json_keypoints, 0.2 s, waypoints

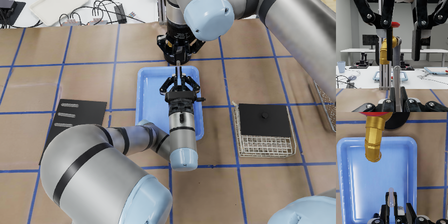R 605 -47 260, 0 0 -100, 1 -100 0, 30. L 598 -42 199, 100 1 -2, 1 -100 2, 10. Camera 176 -17 806, 41 2 -91, -2 -100 -3
{"right": {"points": [604.0, -47.1, 380.0, 604.3, -21.9, 260.1, 604.7, -71.7, 259.9]}, "left": {"points": [477.6, -42.6, 201.3, 597.8, -56.7, 199.2, 597.5, -26.3, 198.4]}}

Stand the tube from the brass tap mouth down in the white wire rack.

{"right": {"points": [603.5, -44.7, 361.6, 603.4, -19.5, 241.6, 603.8, -69.5, 241.5]}, "left": {"points": [474.3, -45.4, 201.6, 594.4, -54.4, 201.4, 594.2, -34.3, 201.4]}}
